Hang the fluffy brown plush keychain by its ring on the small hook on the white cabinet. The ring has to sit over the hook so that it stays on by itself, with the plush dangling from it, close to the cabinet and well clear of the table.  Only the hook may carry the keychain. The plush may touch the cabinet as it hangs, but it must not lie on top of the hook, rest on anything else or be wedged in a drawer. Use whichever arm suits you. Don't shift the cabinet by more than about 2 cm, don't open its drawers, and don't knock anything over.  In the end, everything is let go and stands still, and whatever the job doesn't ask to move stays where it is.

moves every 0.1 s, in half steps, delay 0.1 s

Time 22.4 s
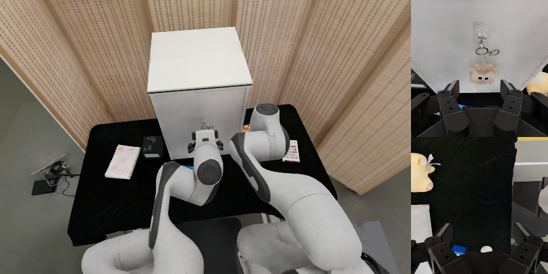C555 R546711360502600496510496401085e556624245 L494691375494568574600500509060e461643219

done
